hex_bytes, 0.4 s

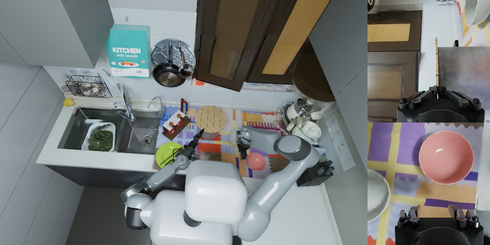R 419 1256 509, 14 99 1, 5 0 -100, 60. L 162 1182 671, 56 -1 83, 0 100 1, 5. Camera 1349, 2 85 52, 100 -2 0

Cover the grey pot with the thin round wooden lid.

800800800800800800548801801801800800800B9C
